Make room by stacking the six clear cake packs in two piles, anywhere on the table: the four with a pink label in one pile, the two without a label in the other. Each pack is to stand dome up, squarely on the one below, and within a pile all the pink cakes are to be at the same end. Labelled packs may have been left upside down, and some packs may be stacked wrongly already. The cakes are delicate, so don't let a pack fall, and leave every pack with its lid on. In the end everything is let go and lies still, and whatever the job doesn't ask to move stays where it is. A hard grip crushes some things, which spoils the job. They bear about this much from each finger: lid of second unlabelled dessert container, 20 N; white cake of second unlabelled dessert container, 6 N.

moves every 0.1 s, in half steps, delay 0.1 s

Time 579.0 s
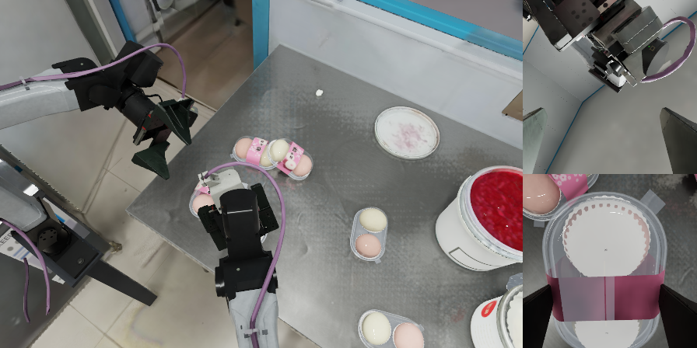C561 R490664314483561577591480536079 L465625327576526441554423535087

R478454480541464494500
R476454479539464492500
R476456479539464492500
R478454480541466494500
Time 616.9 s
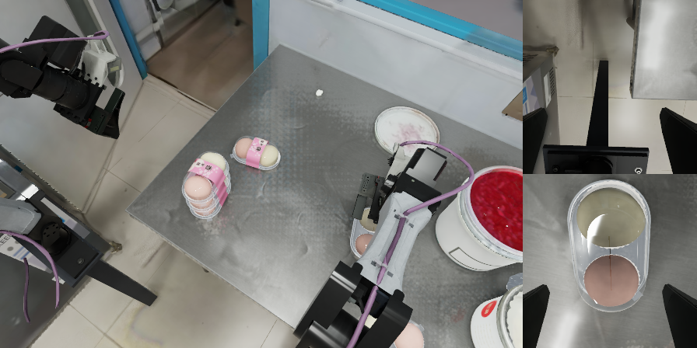C561 R567679318512593536595499469087 L413647363524590536584499447087

hold
hold
hold
hold
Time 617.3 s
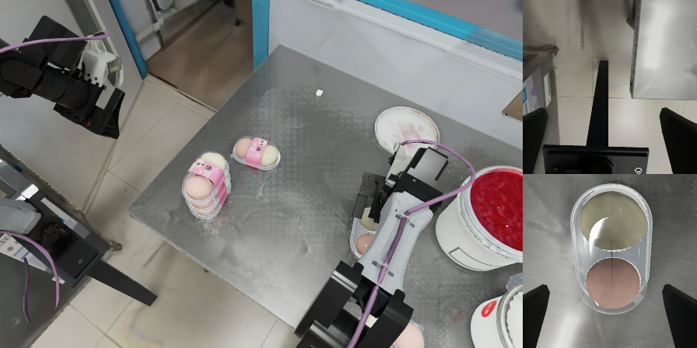C561 R567679319511592537595500470087 L413647363524590536584499447087

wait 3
R504520501500498500500 L515496516501508499500
R509538502500496500500 L530492535501518499500
R507552498 L551484551503526497500
R497562489494496503500 L561478555504532496500
R489564482493496505500 L562474554505534494500
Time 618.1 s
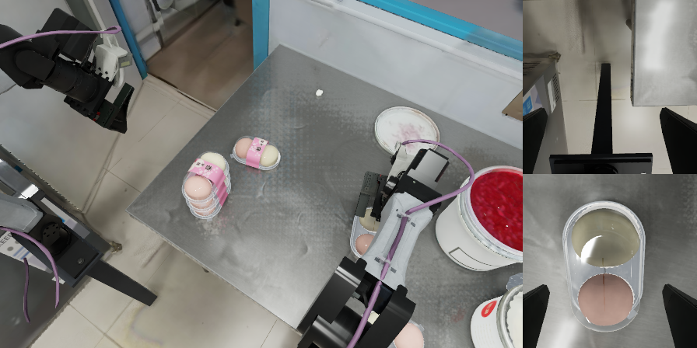C561 R570682321513591540596499471087 L418646368527590534580498440087

R486556482493496505500 L569474546505536494500
R486548482493498505500 L574474543505538494500
R488542484493498505500 L580476540505538494500
R488534484495500506500 L558482523504530496500
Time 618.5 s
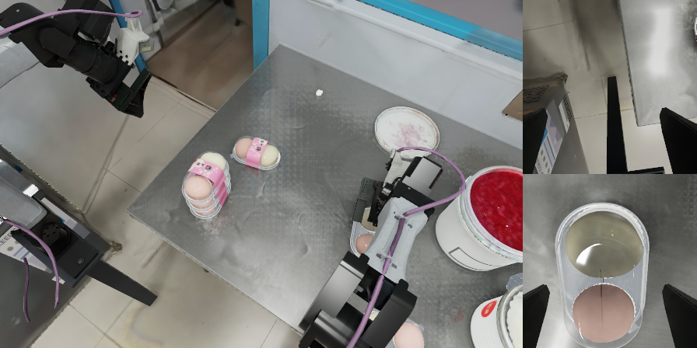C561 R570688321513591539596499472087 L428643378534589531570498428087

R488534484496500504500 L559486516503530497500
R488534486496500504500 L569484516503532497500
R488534484493500505500 L585484523503536494500
R488530484493500505500 L560494511500528497500
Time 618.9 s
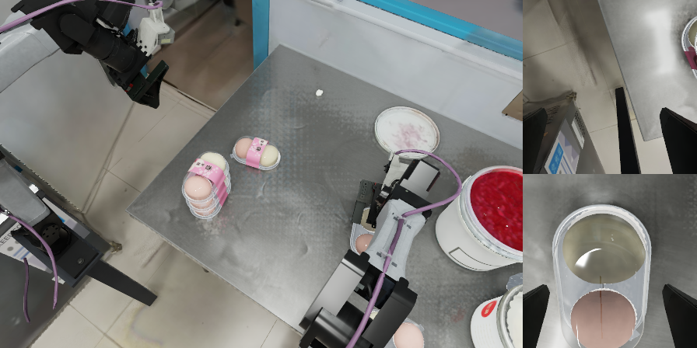C561 R570691321513591539596499472087 L437640382539587529560499420087

R488530484495500506500 L561498507500528497500
R488530484496500504500 L571496505501532496500
R488532484496500504500 L591498510503536494500
R486530482493500505500 L562504503500528497500
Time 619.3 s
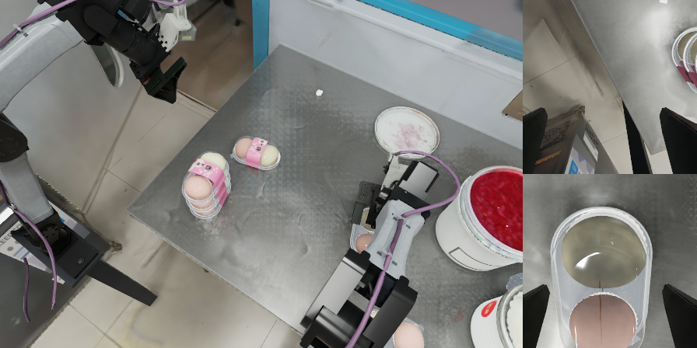C561 R570692321513591540596499472087 L449640386545586523546499411087

R488524484493500505500 L564512498498528496500
R488522484493500505500 L569512498500532494500
R488520484494500503500 L589516497500536494500
R489518485496500504500 L565520491497528497500
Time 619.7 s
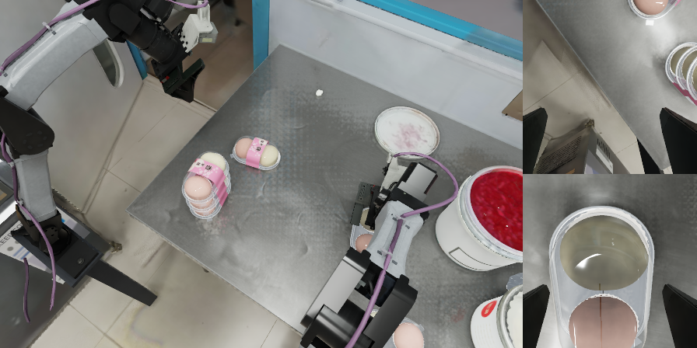C561 R570693321513591539596499472087 L460641387550585517534500406087

R488518484496500504500 L562528488498528496500
R492514488 L565530488500532494500
R494508492 L580534489501536493500
L563530487500530494500
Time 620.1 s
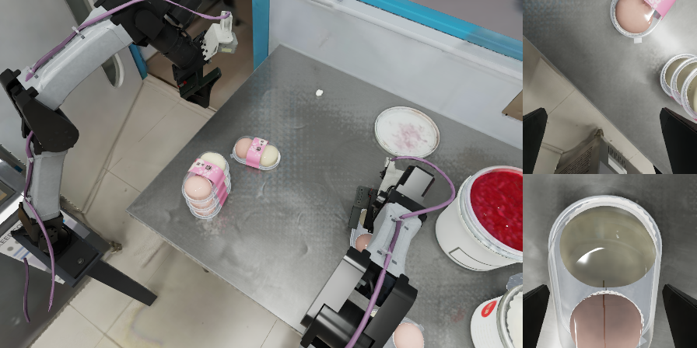C561 R569696319511592537596500472087 L470646387552585510520499402087

L556540483498530496500
R501496501 L559542483500532494500
R501496501 L571550481501536490500
R501496501 L556542480500528494500
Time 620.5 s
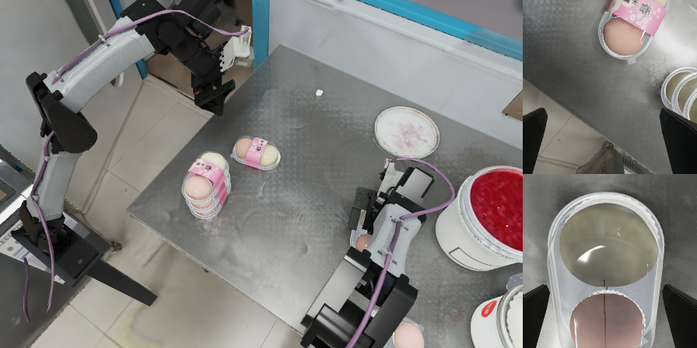C561 R568696319511592537596500472087 L479652386555584503506499400087

R500496503 L547550475497530497500
R500496503 L547560475496532496500
R500496503 L557570473497536494500
R500496503 L543556474496530496500
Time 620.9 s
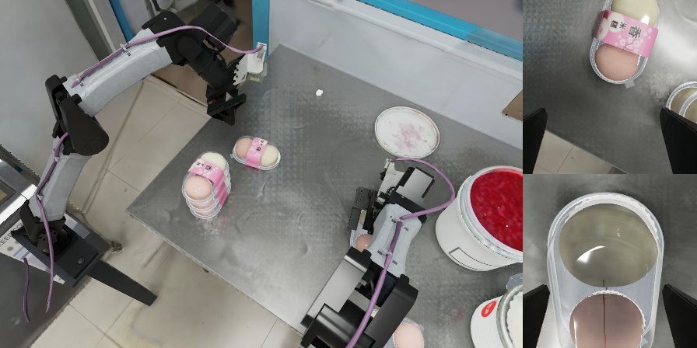C561 R568696319511592537596500472087 L485659385556582497494500400087

R501496501 L537562468494530500500
R501496501 L535562473494528497500
R501496501 L537560474496528496500
R500496500 L531552474496526496500
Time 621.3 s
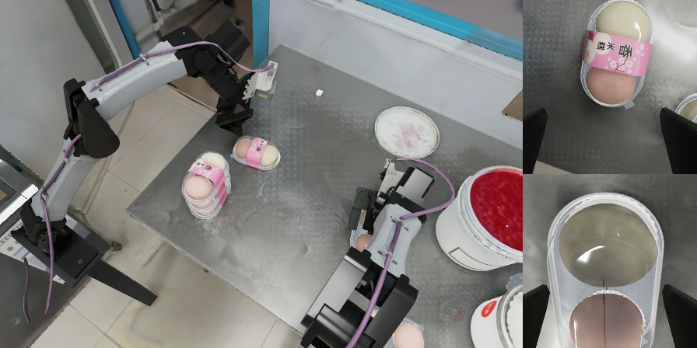C561 R568696319511592537596500472087 L492668382557582488479500402087

R501496501 L523544475494522497500
L520542478496520499500
L519538479496516499500
L517532481497514497500
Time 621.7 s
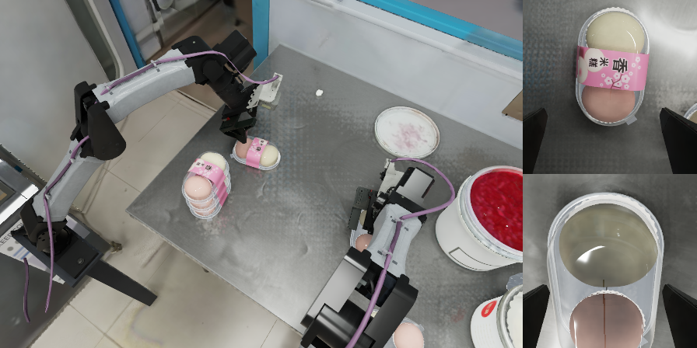C561 R568696319511592537596500472087 L494674380556581482471499404087

R501496501 L517528481496514496500
L512532478493514499500
L509536478493512502500
L512540478493512502500
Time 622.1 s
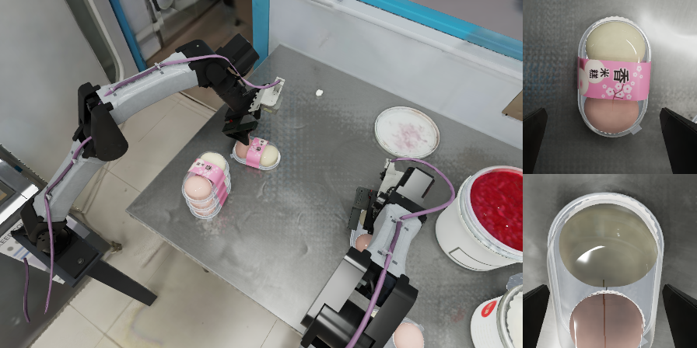C561 R568696319511592537596500472087 L496675380557580481466501406087

L510532480494510500500
L509522481494508500500
L505518483494506500500
L502518483493506502500
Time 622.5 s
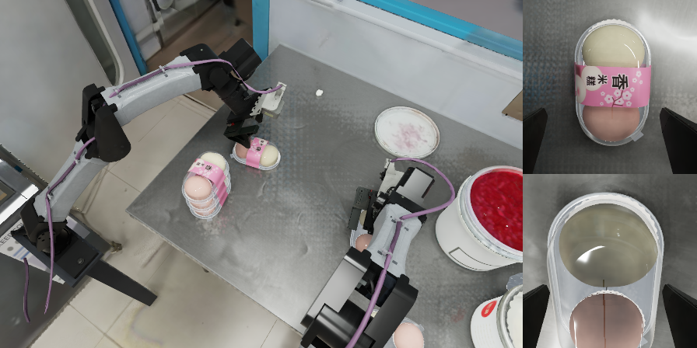C561 R568696319511592537596500472087 L497678379556580479464501407087

L502520483493506502500
L503518484493506502500
L502518486494504503500
L501512490
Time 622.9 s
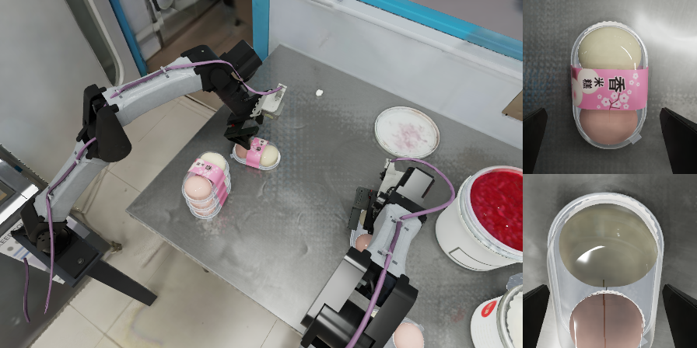C561 R568696319511592537596500472087 L497679378556580477462499407087

L503498497
L500492500
L500494503
L500492503
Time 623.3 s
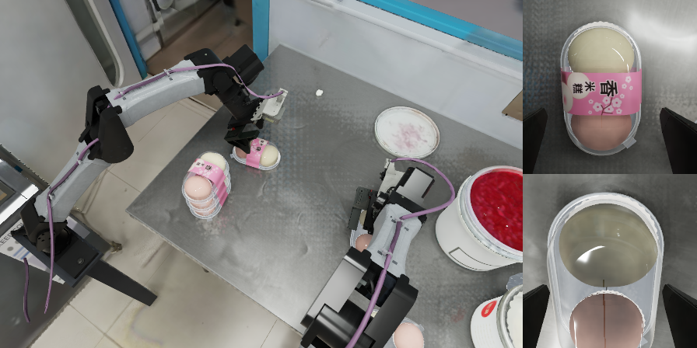C561 R568696319511592537596500472087 L498681377555580475461497408087

L502494504
L500494503
L500494503
L500496503
L500496503
L500496503
R500498500500500500495 L500496503
R499498501500500500495 L500496503
R500498500500500500492 L500496503
R500498500500500500492 L500496503
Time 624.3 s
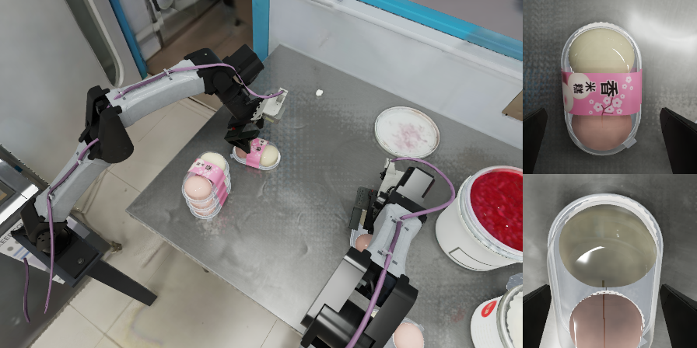C561 R569696319511592537596500472082 L498681377555580475461498408087

R499500499500500500492 L500496503
R500500500499500499492
R499500499499500499495
R500500500500500500495
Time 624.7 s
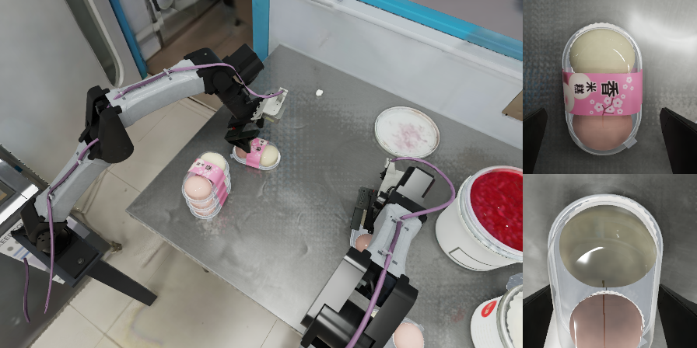C561 R569696319511592537596500472077 L498680377555580475461498408087

R501494501500500500506
R502490504
R503480506
R506470508
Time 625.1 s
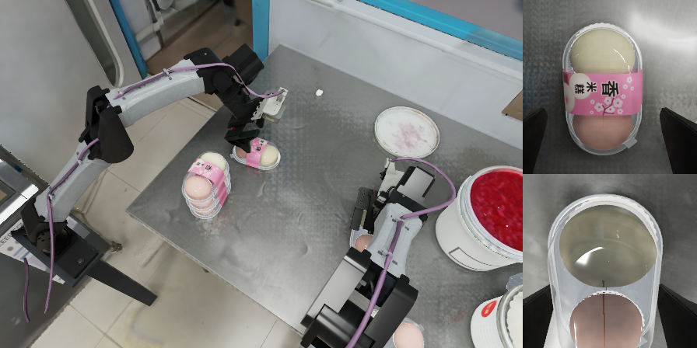C561 R568695318510593537596501472077 L498680377555580475461498408087

R506464508501494499500
R506460508503488497500
R504462504504474496500
R501466496504462498500
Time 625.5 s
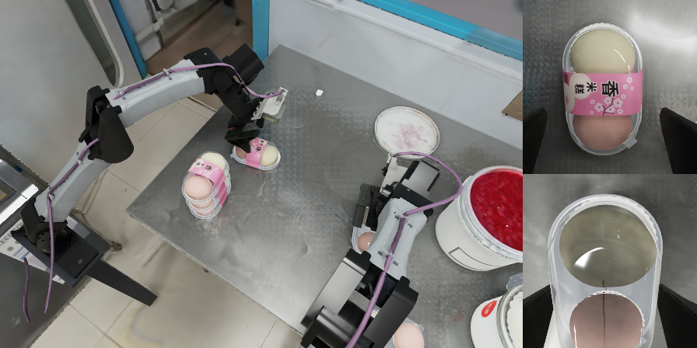C561 R568691318508593535597501475077 L498680377555580475461498408087

R501470490506452497500
R502472489508446497500
R501476487508444497500
R499480486510442498500
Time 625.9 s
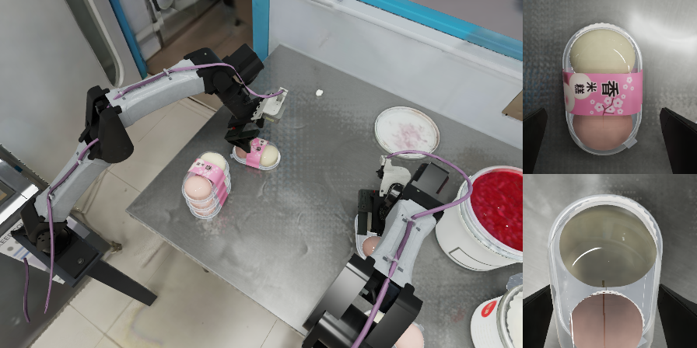C561 R569688314500594535600502496077 L498680377555580475461498408087

R499484486510442498500
R498486487510440498500
R498490487511440497500
R498494490511440497500
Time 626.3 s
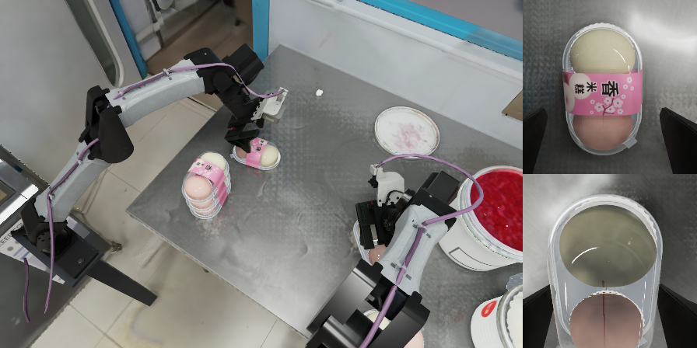C561 R569687309489593534597504523077 L498680377555580475461498408087

R498500487510440498500
R498506487510440498500
R500514492510440498500
R498524493507442501500
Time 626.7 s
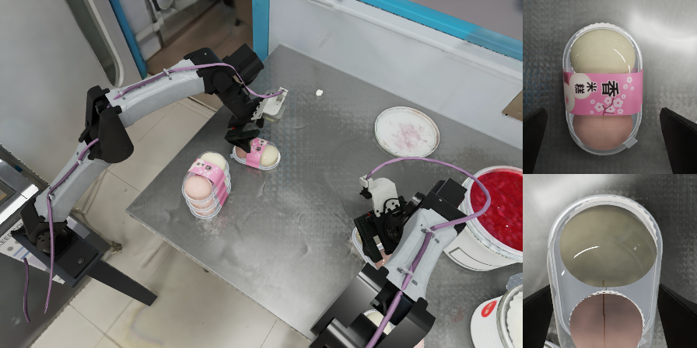C561 R569686305480593531587502549077 L498680377555580475461498408087

R499534499506448503500
R499548504504456504500
R496550502502470507500
R494548500499482507500
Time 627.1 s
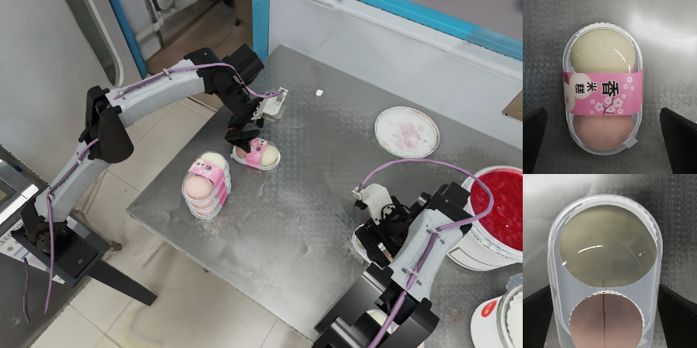C561 R570687305475592529572498569077 L498680377555580475462498408087

R494544500499492507500
R493546502498496509500
R490550499496498510500
R488554495496498510500
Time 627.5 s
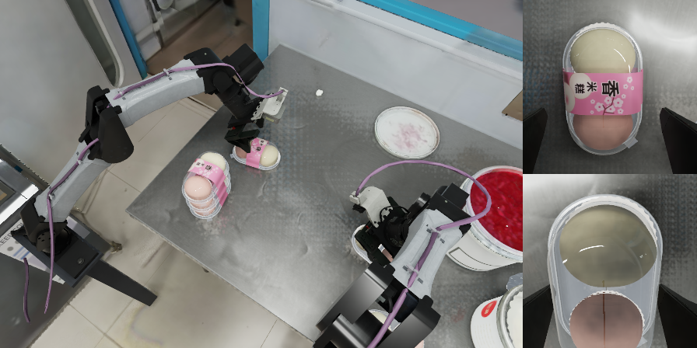C561 R571689305474592528569497573077 L498680377555580475462498408087

R487558494495500512500
R482556490494500513500
R482552490494500513500
R482548490494500513500
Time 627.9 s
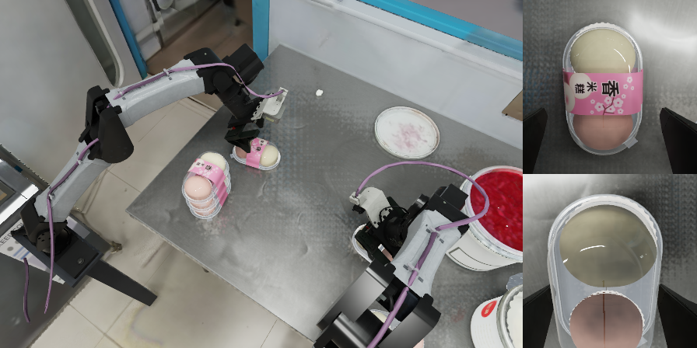C561 R572690306475592529568495573077 L498680377555580475462498408087

R482548490494500513500
R482548490494500513500
R482548490494500513500
R485540489492500512500
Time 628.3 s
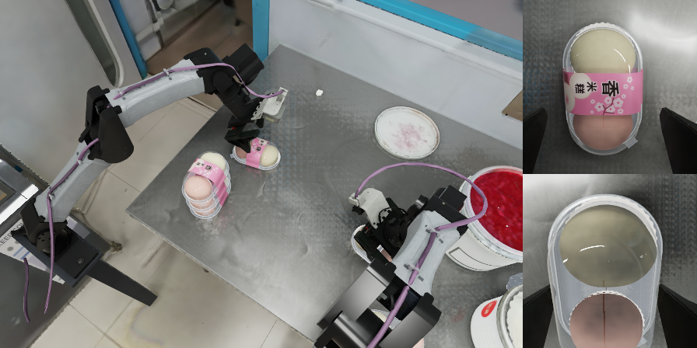C561 R571692305474592528568497573077 L498680377555580475462498408087

R491520495496500507500
R496504499
hold
hold
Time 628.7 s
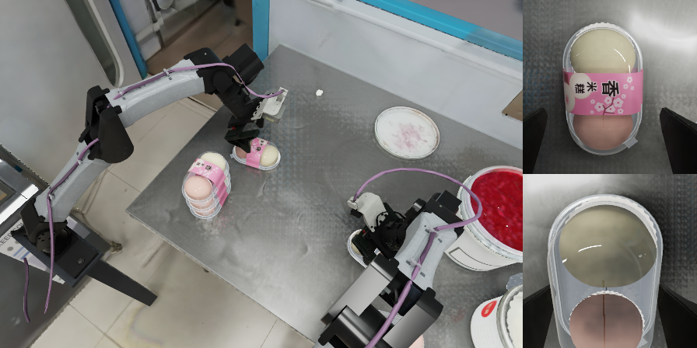C561 R570696305470592527568501573077 L498680377555580475462498408087

hold
R497502500500500500514
R499502501500500500511
R499502499499500501508
hold
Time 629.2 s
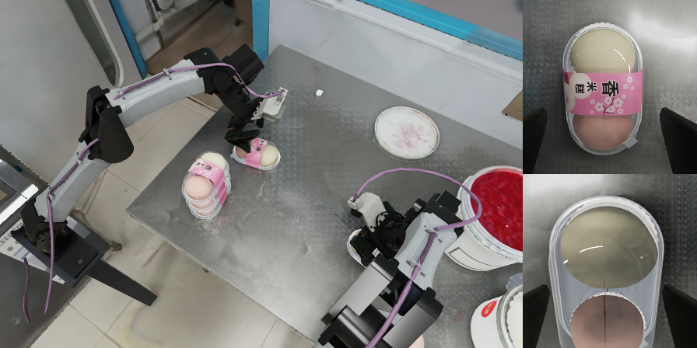C561 R569696305470591527568501573087 L498680377555580475462498408087

hold
hold
hold
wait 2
R504496501
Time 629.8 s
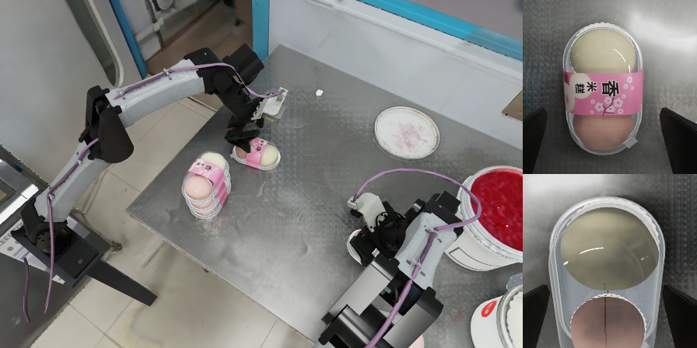C561 R569696305469591527568502573087 L498680377555580475462498408087

R506492503 L506518500500498500500
R506486505 L510538501500496500500
R507478507 L503560500
R507472507 L492572490495496506500
R506462505 L491558489496496504500
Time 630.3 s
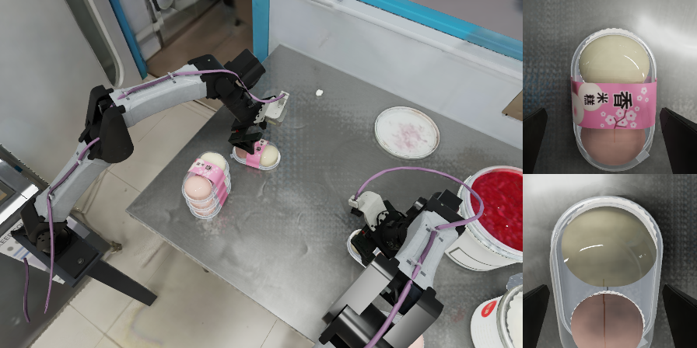C561 R569695305469591526568502573087 L500686379557579477462500407087

R507456504 L492538490
R507446504503504494500 L494520492
R509438505503508494500 L495512493
R507440498503524494500 L495514493
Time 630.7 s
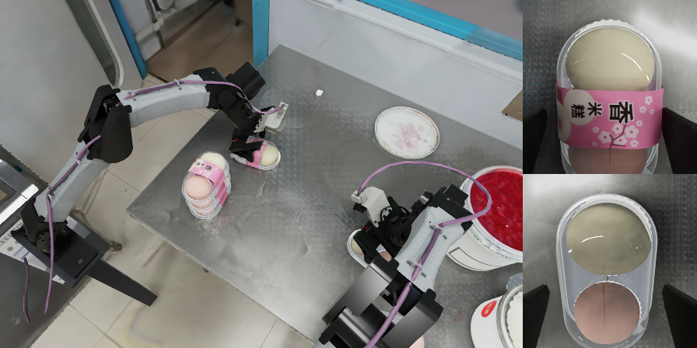C561 R569690305468591525568504573087 L499694378556579477463499407087

R511442494504538493500 L494516492
R509446481504552493500 L494512492
R505450467501558496500 L494508492
R502458459499562499500 L494504492
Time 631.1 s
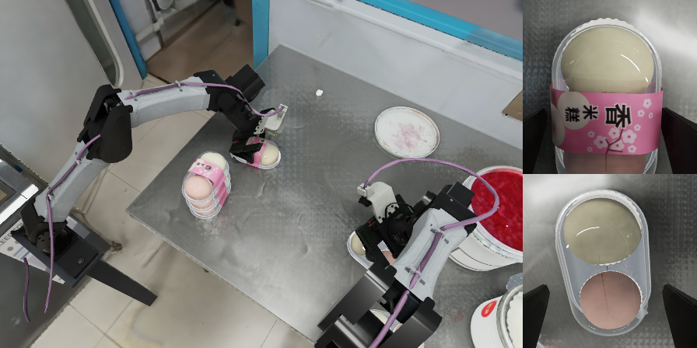C561 R570686304474591531579502561087 L499696378556579477463499407087

R502466459499562499500 L494504492
R501470457497564500500 L494504492
R501470457497564500500 L495502493
R502472456499564499500 L497500494
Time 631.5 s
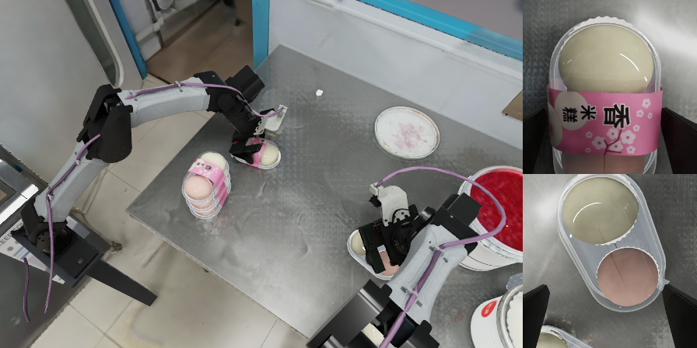C561 R570683299484591537593502537087 L499696378556579477463499407087

R502474456499564499500 L500496494
R503476455499564499500 L501496496
R505476456499564499500 L501498496
R505478456497564497500
